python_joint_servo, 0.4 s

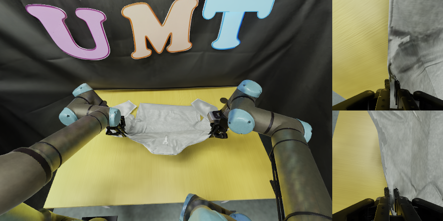R joints 64 -104 119 -99 -80 55, 386 -267 214, -3 21 -98, 99 16 1, 9. L joints 78 -80 114 -113 -121 -250, 443 185 142, -25 -47 -84, 88 -47 1, 9. Camera 15 -21 901, 61 -3 -79, -4 -100 1
right.servo_j([1.124, -1.808, 2.084, -1.726, -1.403, 0.959])
right.gripper.move(0.009)
left.servo_j([1.368, -1.402, 1.985, -1.977, -2.113, -4.358])
left.gripper.move(0.009)

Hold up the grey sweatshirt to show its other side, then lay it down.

right.servo_j([1.107, -1.856, 2.148, -1.733, -1.420, 0.930])
right.gripper.move(0.000)
left.servo_j([1.342, -1.429, 2.040, -2.000, -2.084, -4.357])
left.gripper.move(0.000)
